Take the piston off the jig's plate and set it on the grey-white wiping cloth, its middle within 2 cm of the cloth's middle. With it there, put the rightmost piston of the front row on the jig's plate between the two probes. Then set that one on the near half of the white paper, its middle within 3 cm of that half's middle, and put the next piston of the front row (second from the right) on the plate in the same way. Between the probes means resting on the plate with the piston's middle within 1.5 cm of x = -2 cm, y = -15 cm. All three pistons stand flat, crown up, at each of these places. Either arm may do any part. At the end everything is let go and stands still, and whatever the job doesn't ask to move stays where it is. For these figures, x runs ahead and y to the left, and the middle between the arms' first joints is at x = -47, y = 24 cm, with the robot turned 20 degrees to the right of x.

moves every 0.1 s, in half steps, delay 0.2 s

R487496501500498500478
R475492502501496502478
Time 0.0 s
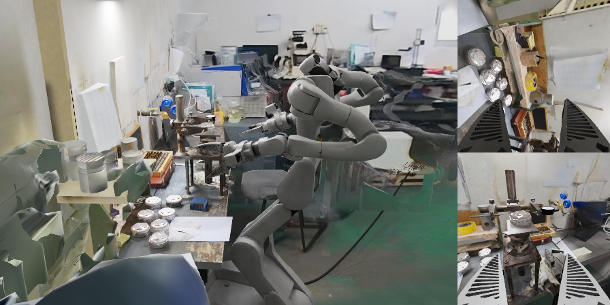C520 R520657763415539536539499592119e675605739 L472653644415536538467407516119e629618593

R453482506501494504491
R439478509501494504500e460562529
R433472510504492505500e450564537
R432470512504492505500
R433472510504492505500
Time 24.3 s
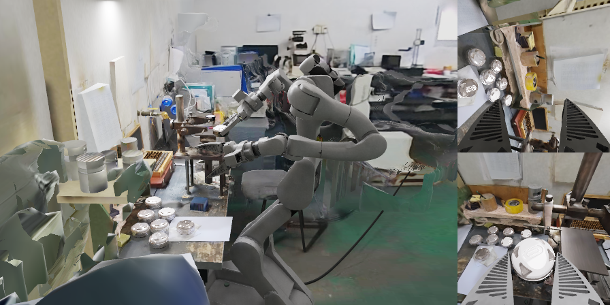C520 R489645742426567495493500600085e609629777 L472653644415536538467407516119e629618593

R506504564499514496490
R505506565499514496490e530468510
R499510567499516496490e534460514
R496520566498518494490
R478530552499512496490
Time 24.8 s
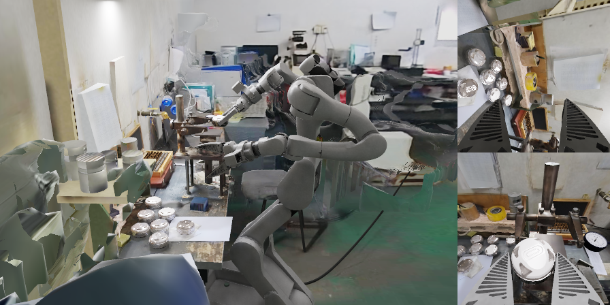C520 R488642759425566505506499600085e614620782 L472653644415536538467407516119e629618593

R464534540
R470512521e497480510
R467502515e494478511
R467514509
R466510507
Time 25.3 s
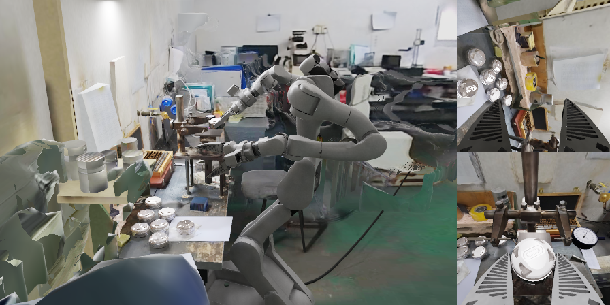C520 R483649767428568508511500599085e615617784 L472653644415536538467407516119e629618593

R476492510
R480492508e484514498
R479500506e481522495
R481500506
R482496509
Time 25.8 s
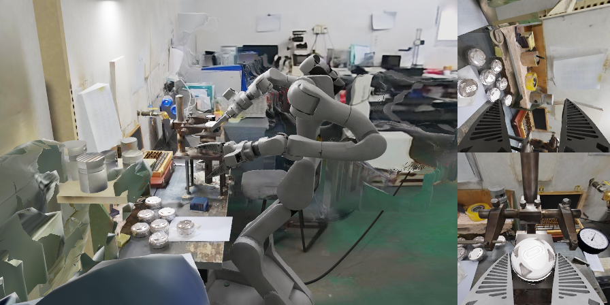C520 R478654767428569508511500599085e612616785 L472653644415536538467407516119e629618593

R486498508
R487498505
R486496503
R486498503e487514494
R486500503e487514494
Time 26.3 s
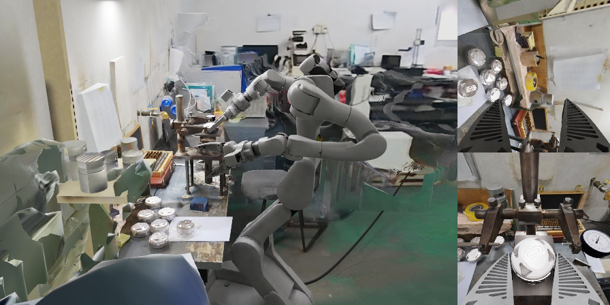C520 R475655768427568508511500599085e610618784 L472653644415536538467407516119e629618593

R491498504
R496498506
R498498505
R498498505
R498498505
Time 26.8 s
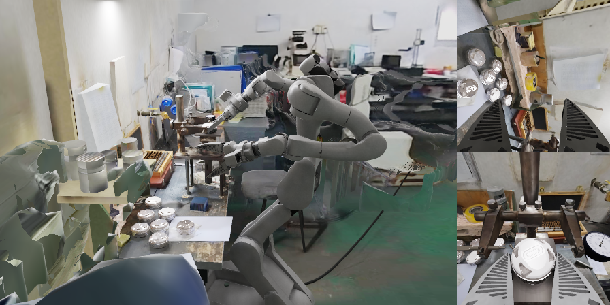C520 R473655768427568508511500599085e608620784 L472653644415536538467407516119e629618593

R498498505
hold
hold
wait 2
R500500500500500500522
R500500500500500500522
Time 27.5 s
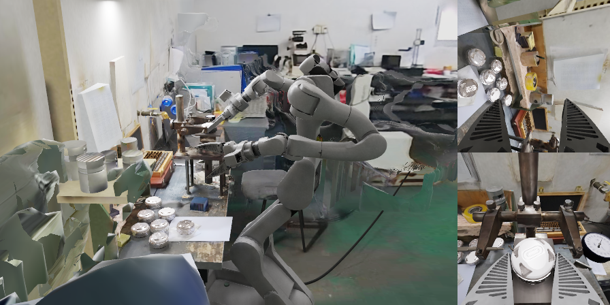C520 R473655768427568509512500599085e608620784 L472653644415536538467407516119e629618593

R500500500500500500520
hold
hold
hold
hold
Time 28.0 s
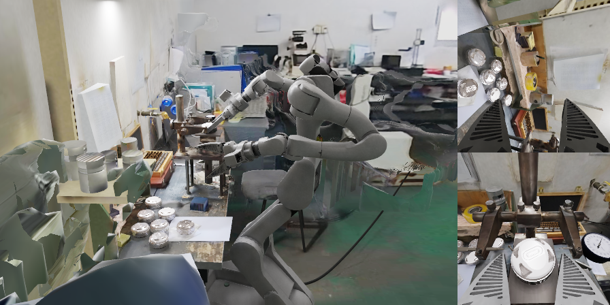C520 R473654768427568509512500599105e608620784 L472653644415536538467407516119e629618593

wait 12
R500500500500500500460
R500500500500500500460
R500500500500500500460
R500500500500500500460
R500500500500500500460
R500500500500500500460
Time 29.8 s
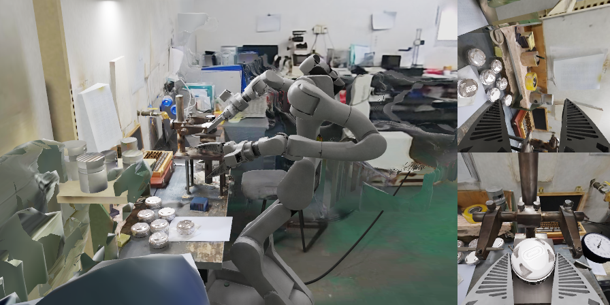C520 R473654768427568509512500599085e608619784 L472653644415536538467407516119e629618593

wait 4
R514490498
R530482499
R552486494
R569492489
R571498473498498494490
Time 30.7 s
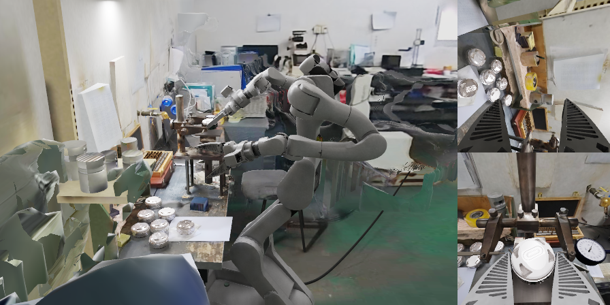C520 R476647769425566509512500599085e611618784 L472653644415536538467407516119e629618593

R566504456498496494490
R546510438498488494490e532488498
R529516428499482496490e523480504
R519520423499482496490
R512518424499484496490
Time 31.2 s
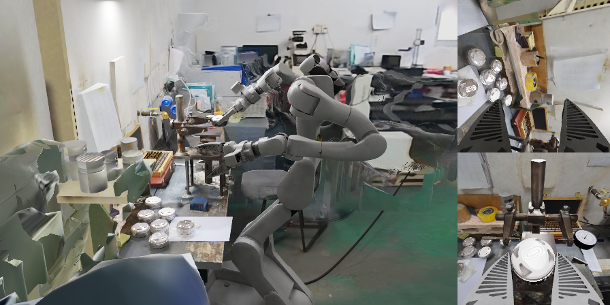C520 R488644758425567503505500600085e618617783 L472653644415536538467407516119e629618593

R508518423499484498490
R502512426500484500490
R497512432501486502490
R495514435501488502490
R495520435501490502490
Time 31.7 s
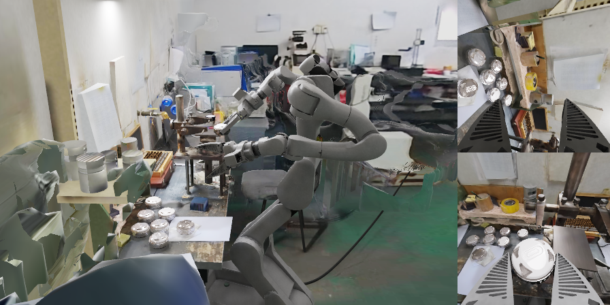C520 R491649742427569494492501600085e618615784 L472653644415536538467407516119e629618593

R492520438501490504490e479510502
R492524443501492504490e474534493
R487522447500494506490
R484524448500496506490
R486530450
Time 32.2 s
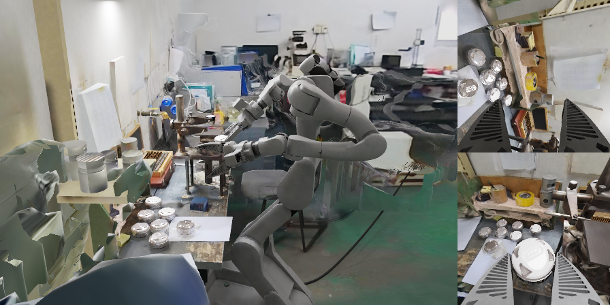C520 R491659726429569488483501599085e614617784 L472653644415536538467407516119e629618593

R482526451500496504490
R485532452500496504490
R488540453
R491544452498496501490
R491542450
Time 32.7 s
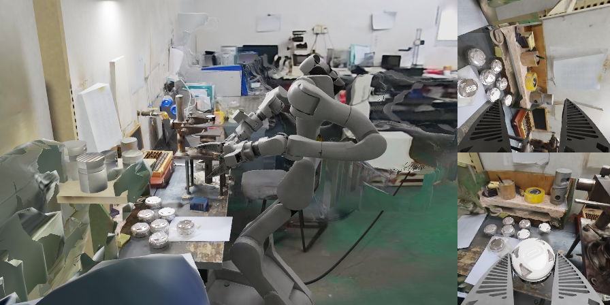C520 R490672712428568486480500598085e609631776 L472653644415536538467407516119e629618593

R493546451498496501490
R493546451
R495550450498496501490
R500554446
R504556447499496498490e512540444
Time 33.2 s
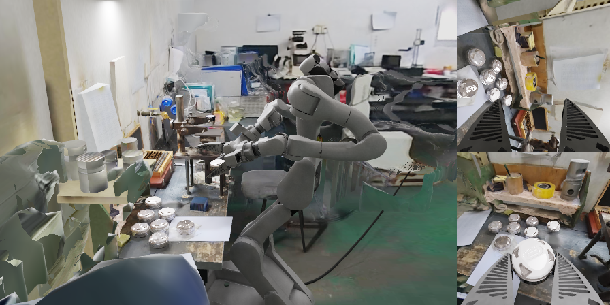C520 R487683700428567483477499597085e609642766 L472653644415536538467407516119e629618593

R507558443e515540440
R512564439496496495490
R510562440496496495490
R504558447
R502554445497498499490e515522451
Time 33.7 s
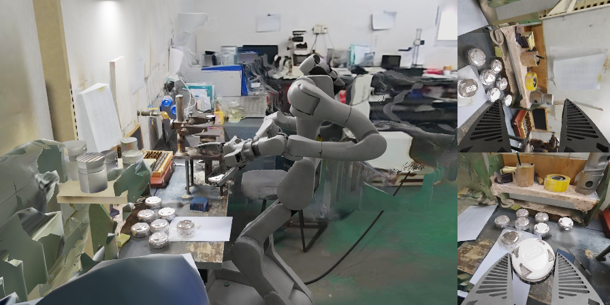C520 R486697688429568481473499596085e609650755 L472653644415536538467407516119e629618593

R500554446497496499490e513520452
R510562440497496497490
R511560442
R506556446495496498490
R504558447495494498490
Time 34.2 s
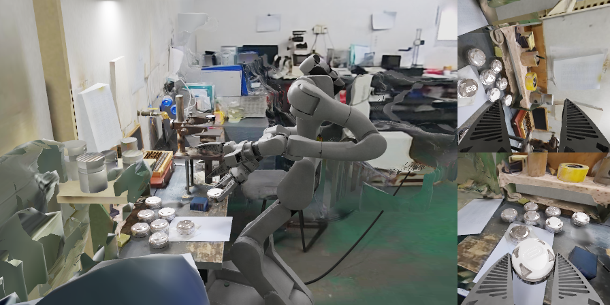C520 R485710676429567480471498596085e609654745 L472653644415536538467407516119e629618593

R497558456
R488552464
R489528478
R491524484
R490528487
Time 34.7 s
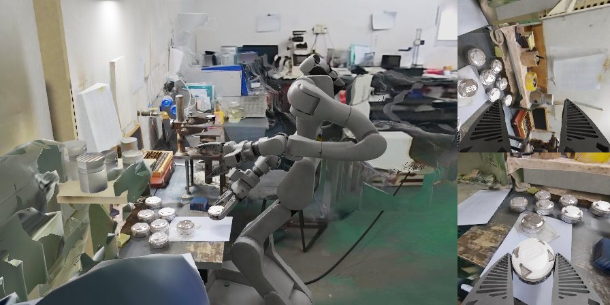C520 R486725666431569476468501595085e609656739 L472653644415536538467407516119e629618593

R492530486
R491512493e501504482
R493508492e502504484
R500516494
R511524489
